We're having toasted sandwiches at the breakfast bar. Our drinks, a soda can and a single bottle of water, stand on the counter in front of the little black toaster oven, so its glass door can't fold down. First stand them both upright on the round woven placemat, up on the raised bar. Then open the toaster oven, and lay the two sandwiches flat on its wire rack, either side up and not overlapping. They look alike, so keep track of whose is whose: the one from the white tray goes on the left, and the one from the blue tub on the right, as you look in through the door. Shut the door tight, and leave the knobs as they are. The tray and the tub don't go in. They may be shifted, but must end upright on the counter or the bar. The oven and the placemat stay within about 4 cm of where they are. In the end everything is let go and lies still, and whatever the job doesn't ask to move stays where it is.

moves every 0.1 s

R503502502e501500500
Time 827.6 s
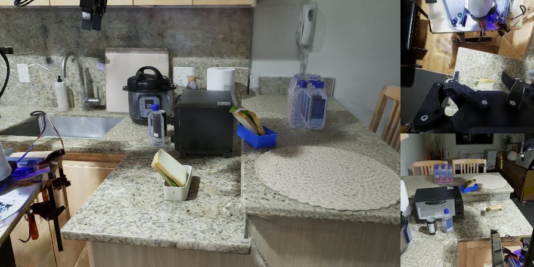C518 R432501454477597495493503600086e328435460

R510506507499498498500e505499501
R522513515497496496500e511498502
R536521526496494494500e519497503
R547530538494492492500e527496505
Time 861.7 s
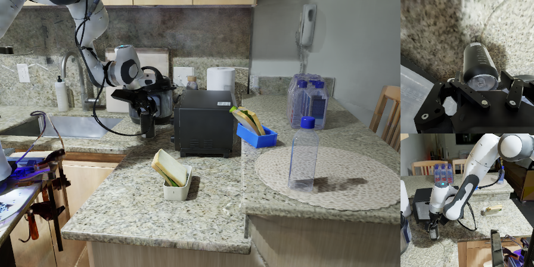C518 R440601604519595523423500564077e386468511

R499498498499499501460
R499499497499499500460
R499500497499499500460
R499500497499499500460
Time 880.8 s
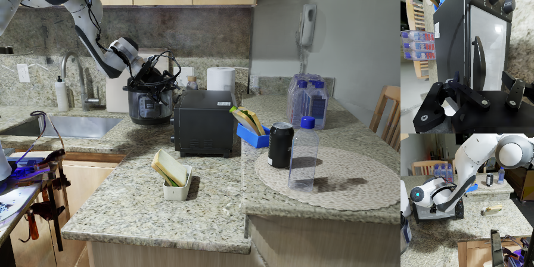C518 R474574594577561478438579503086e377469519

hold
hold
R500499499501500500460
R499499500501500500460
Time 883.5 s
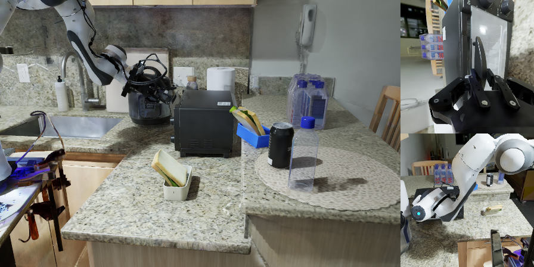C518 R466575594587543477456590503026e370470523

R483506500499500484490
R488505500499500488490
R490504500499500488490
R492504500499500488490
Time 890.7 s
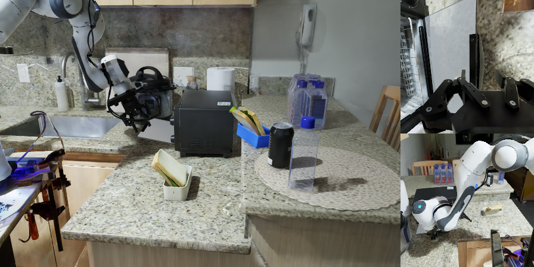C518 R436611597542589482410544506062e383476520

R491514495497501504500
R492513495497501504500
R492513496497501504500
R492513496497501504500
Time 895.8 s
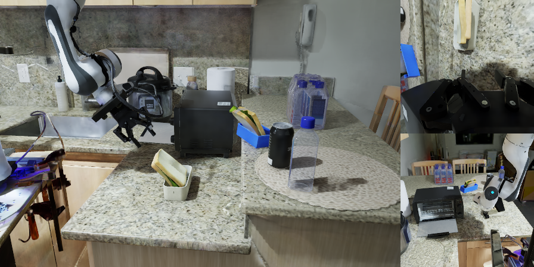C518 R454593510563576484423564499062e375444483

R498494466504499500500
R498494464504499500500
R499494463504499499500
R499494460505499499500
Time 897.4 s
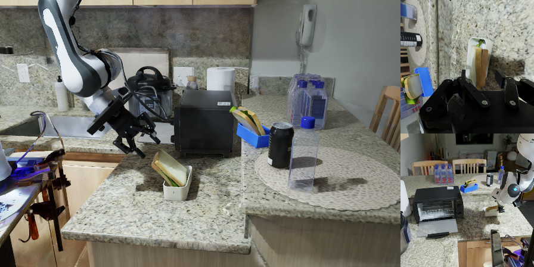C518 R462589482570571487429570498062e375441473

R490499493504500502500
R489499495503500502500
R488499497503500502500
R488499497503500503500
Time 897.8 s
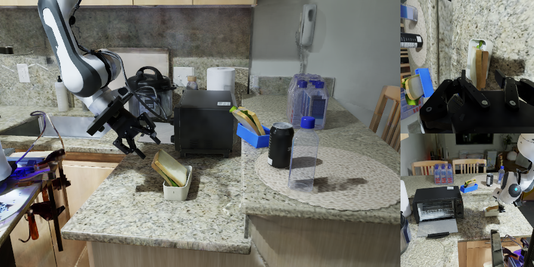C518 R462589481570571487429570499062e375441473

R488499497503500503500
R490499497503500502500
R494499498
R497499499
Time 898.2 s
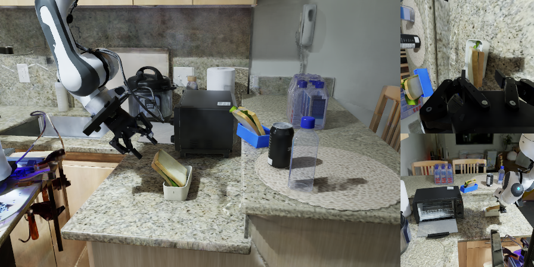C518 R459589480569572489428569501062e373441472

hold
hold
hold
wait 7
R508508499
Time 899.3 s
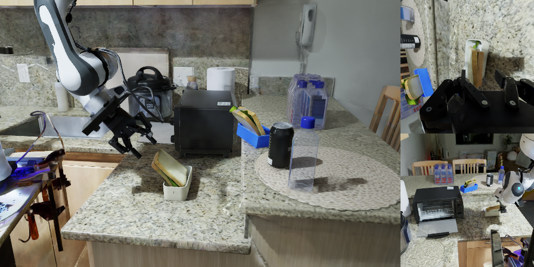C518 R459588480568572489428569501062e373441472

R514515498
R520521497
R521525497
R520525499
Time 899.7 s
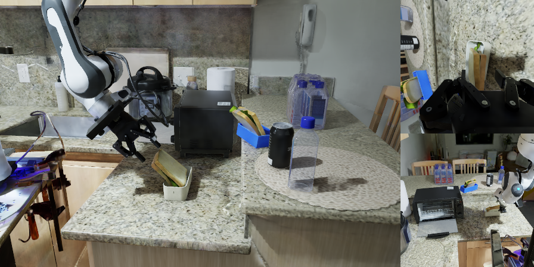C518 R463591479568572489427569501062e377443473

R516521501
R514518502
R513514503
R512513502
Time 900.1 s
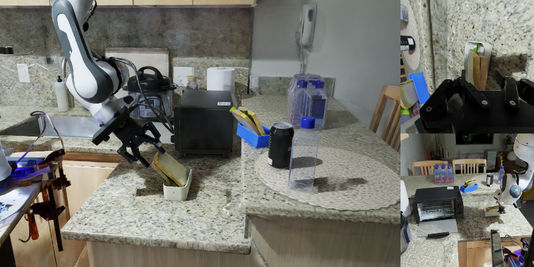C518 R466595478568573489427568501062e383446475

R512512502
R511512502
R511512502e516509498
R509510503e513508497
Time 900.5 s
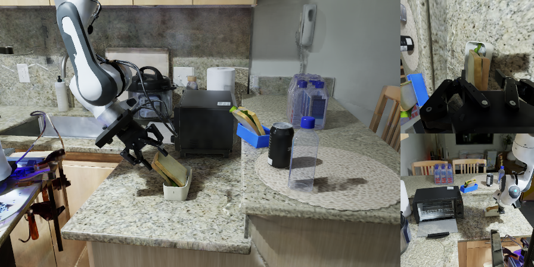C518 R468598478568573489427568501062e385447475

R507508502
R506506501
R505504502
R504504503
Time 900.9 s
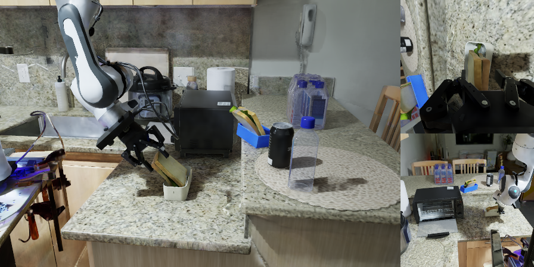C518 R469598478568573489427568502062e386448474

R504504503
R503504502
R502503501
R501502500
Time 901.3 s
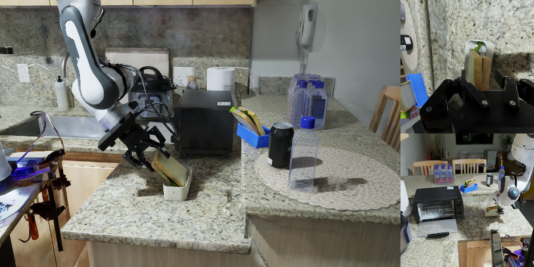C518 R469599479568572489428569501062e387449475

hold
hold
hold
hold
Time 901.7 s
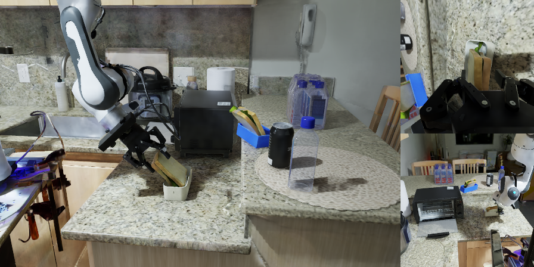C518 R469600479568572489427569500062e388449475

hold
R500499500500500500460
R500499500500500500460
R500499500500500500460
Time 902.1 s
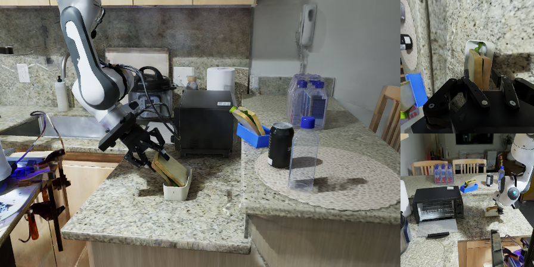C518 R470600479568572489427569500044e388449475

R500499500500500500460
R500499500500500500460
R499499500500500500468
R499499500500500500471
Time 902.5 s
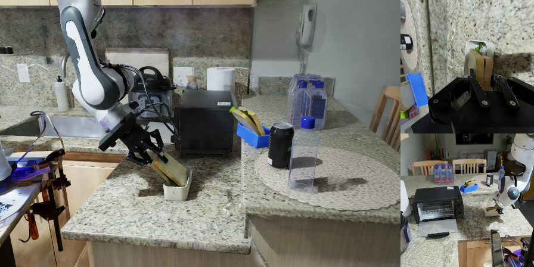C518 R470599479569572489428569500029e387449475

R499499500500500500471
R499499499500500500471
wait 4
R496485499
R494472499
R489450500
R485433499
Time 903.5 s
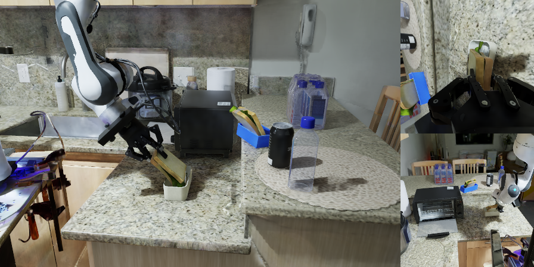C518 R469594479568572489427568500029e383446473

R481429505
R477433511
R471452525501500497490
R468471534501500496490
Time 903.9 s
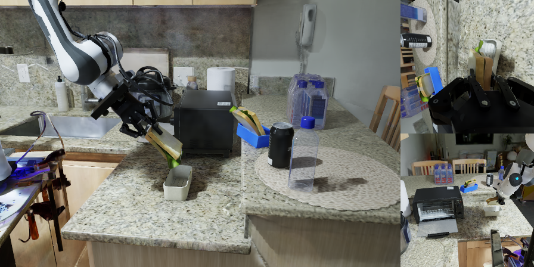C518 R465576482569572489428569500029e367438467

R471486533501500497490
R473495535500500496490
R476499536499500495490
R476500540499500495490
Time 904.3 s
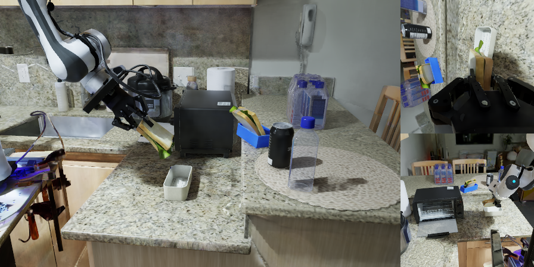C518 R457575493571570489430571500029e360436468

R481499531500500496490
R482498532500500496490
R482497532500501495490
R479497538500501494490
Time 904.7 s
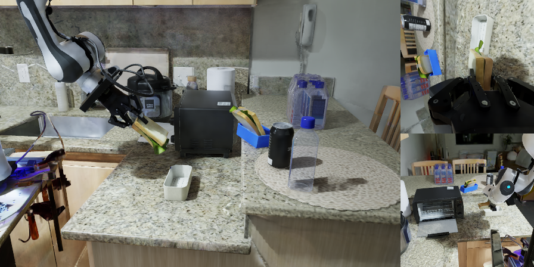C518 R452575504573568489432573500029e359436470

R482497531500501495490
R481498533500500495490
R481499534501501495490
R479500539501501495490
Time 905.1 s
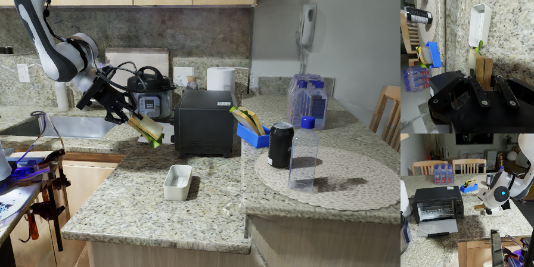C518 R446575514576564489435576499029e357436473

R483501532501501496490
R483504535501501496490
R485506537501502496490
R484506544502502496490
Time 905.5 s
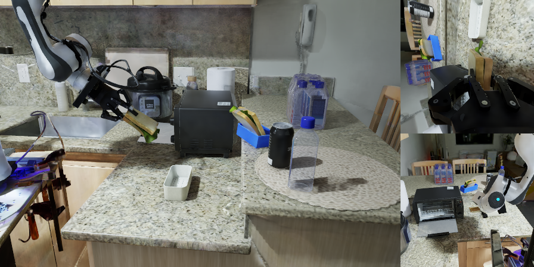C518 R440574523578562489438578498029e356436476

R488506539502501497490
R490507542502501496490
R493508544502502496490
R492509550502502495490
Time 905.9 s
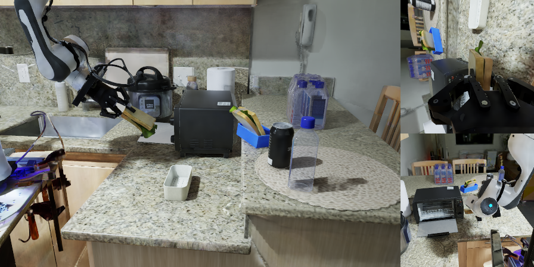C518 R437574534580559489441581497029e358438481

R493509543503502496490
R494510545503502496490
R497511547502502496490
R498510552502502496490
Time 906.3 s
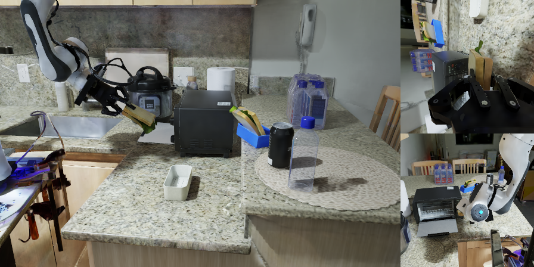C518 R435575546583555490444583498029e361441488

R498510544502502496490
R499511545502502496490
R501511547502502496490
R503511552502502496490
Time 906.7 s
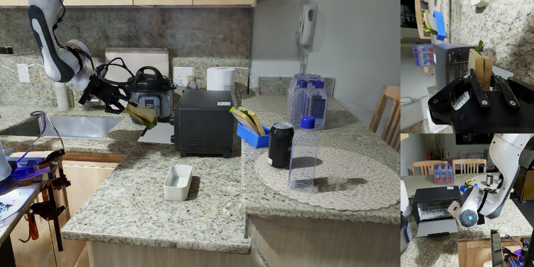C518 R435576557585552490447585498029e364444495

R502510544502502496490
R504511545501502496490
R505512547500502496490
R507511552500502496490
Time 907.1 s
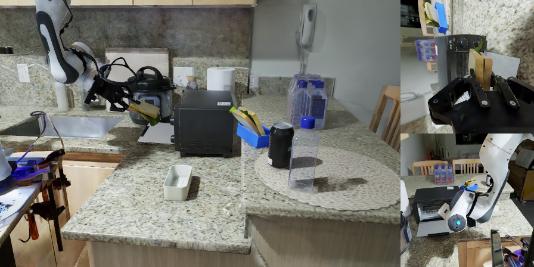C518 R437576569587549490451587500029e367449502

R505511543500501497490
R505512545500501496490
R506512546500501496490
R506511552500501495490
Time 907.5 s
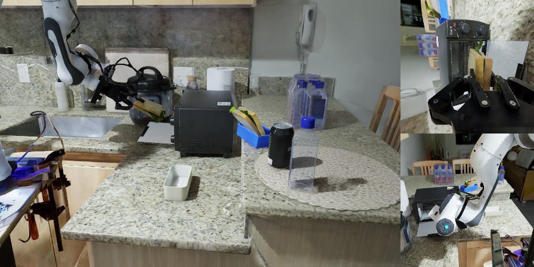C518 R440577581588546491454589500029e370455509

R504511543499501496490
R506512545499501496490
R507513545499501496490
R508512545500501496490
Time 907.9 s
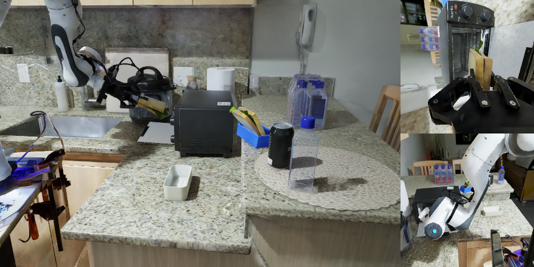C518 R442578592590543491457590499029e372462515

R506512539500501496490
R509513532500501496490
R512512525500501496490
R514511521500501496490
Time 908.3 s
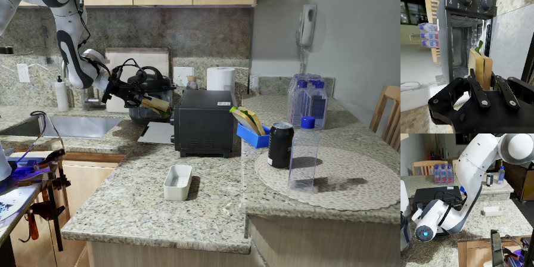C518 R445580599590542490458591500029e374468520

R514510519499500496490
R511509517499500496490
R509508517500499496490
R507507516500499496490
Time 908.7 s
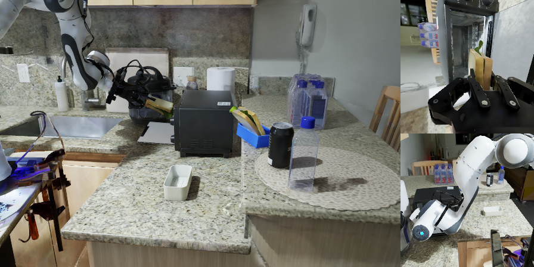C518 R448581601590541489458591500029e375471521

R507506516500499495490
R508506516500498495490
R506506514500498495490
R503506512500498496490
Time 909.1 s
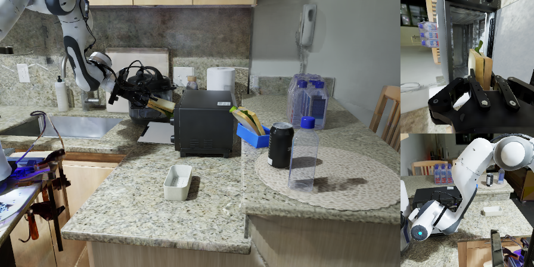C518 R451582603591541488459591501029e376473523

R501505511499498496490
R500504511499498496490
R500503510500498496490
R500503509500498496490
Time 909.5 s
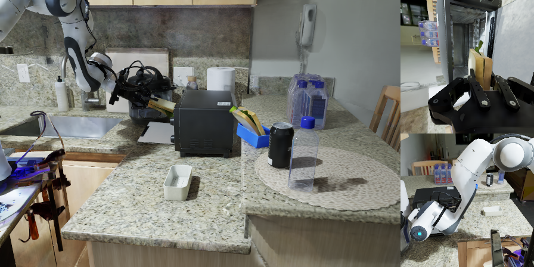C518 R451582604591540489460592500029e376474523

R499503508500499497490
R499503505
R500502503
hold
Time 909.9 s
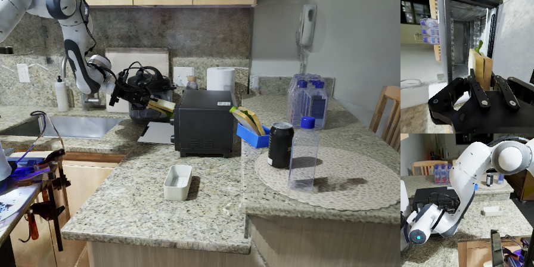C518 R450583606592537489462593499029e375476525

hold
R501499499
hold
hold
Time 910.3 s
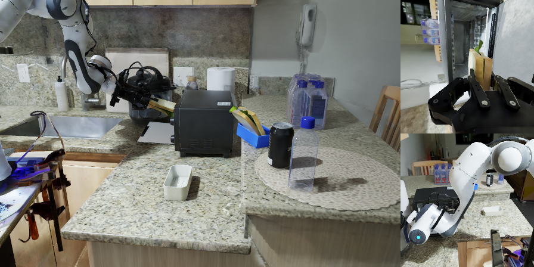C518 R451583606592537489463593499029e375476525

hold
hold
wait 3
R512504499500499497490
R525507499500499495490
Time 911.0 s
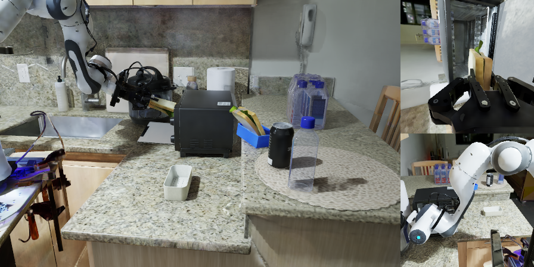C518 R452582606593536490464593500029e375477525

R538512498500500492490
R546517500500501492490
R538516502500501493490
R539516506500501494490
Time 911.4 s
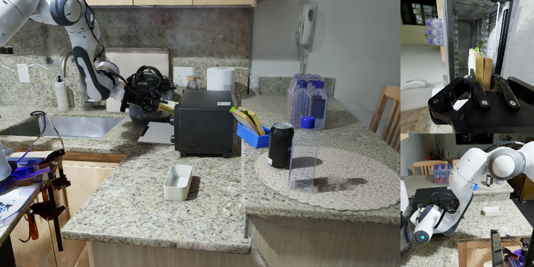C518 R463585604595529490471596499029e378482527

R540515509500500494490
R531510509501500496490
R534512509501500497490
R538513510501500497490
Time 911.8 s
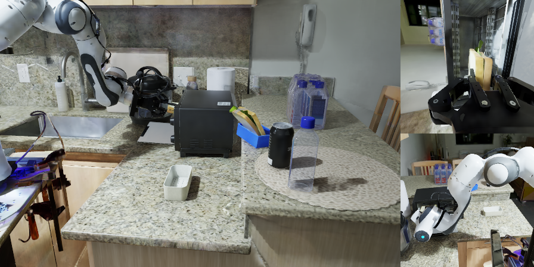C518 R473588605596524489476597500029e381489528

R542514512
R541515511500499498490
R536515511
R530514510
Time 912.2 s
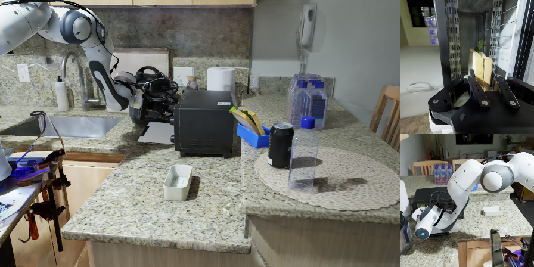C518 R484590605597521489479598502029e385496529

R524512510
R520510509498499500490
R517509508
R512508508497498500490
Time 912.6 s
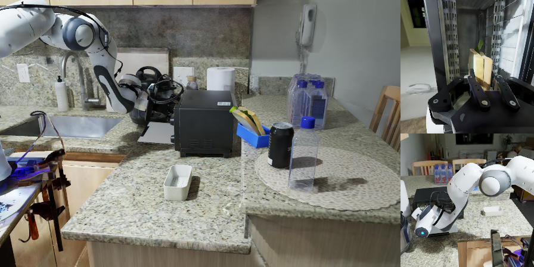C518 R489592606597520489480598502029e386501529

R511508507497498501490
R511508506497498501490
R513507505498498501490
R514508505498498501490
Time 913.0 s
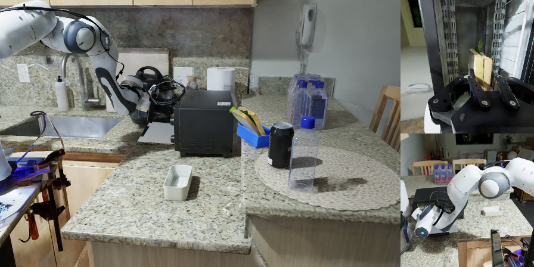C518 R491593606597520489480598502029e387504529

R512507504498498501490
R509507504497498501490
R506506505497498502490
R504505505497498502490
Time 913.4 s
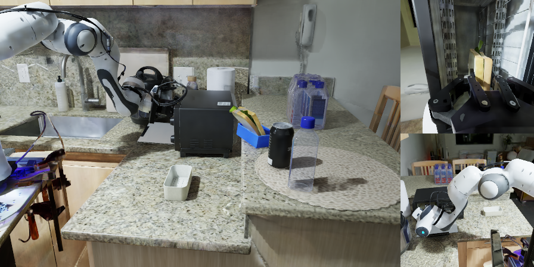C518 R493593606597520489480598502029e388505529

R503504505498499502490
R503504504
R503504503
R502504501
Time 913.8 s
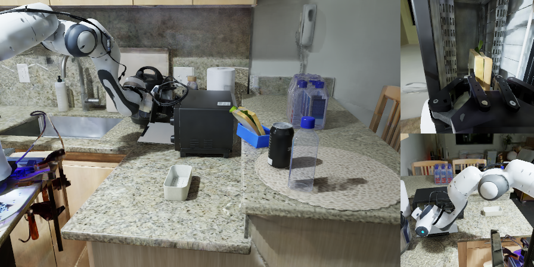C518 R493594607597520490480598500029e388506529

R501503500
hold
hold
hold
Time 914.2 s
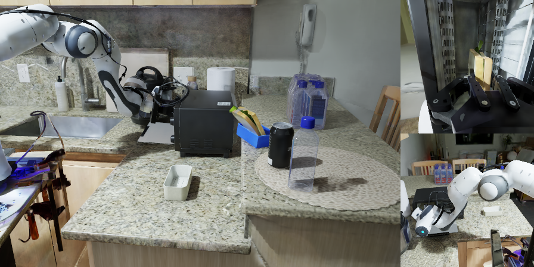C518 R494595608597521490479598500029e388507529

hold
hold
R499500499500500500514
R499499500500500500514
R490499500500500500514
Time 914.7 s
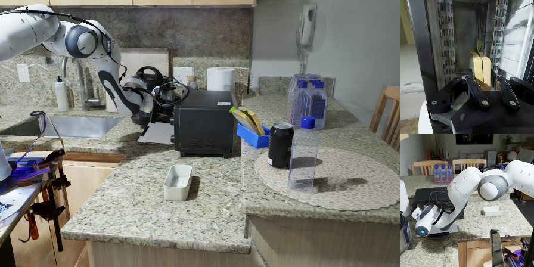C518 R494595608597521490479598500039e388507529

R482498500500500500507
R474498501
R468496499
R461491496500501501500
